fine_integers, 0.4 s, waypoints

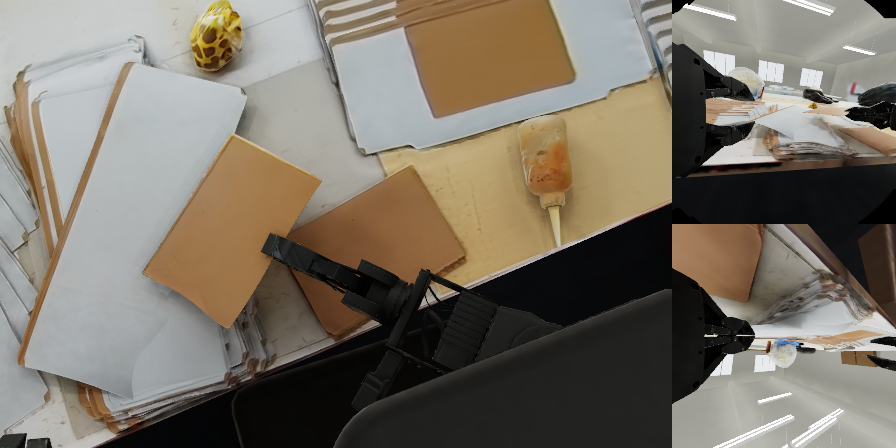R 287 100 86, 65 74 -19, 12 15 98, 2. L 139 422 93, 95 -20 -25, -28 -11 -95, 41. Camera 158 56 857, 17 -5 -98, -26 -97 0
28712,10017,8569,7409,19901,16399,193,13895,42246,9262,-14190,14841,-13151,4127

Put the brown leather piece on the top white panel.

31511,16160,8920,6224,20891,17119,0,15953,42152,6311,-13118,14102,-13218,2791
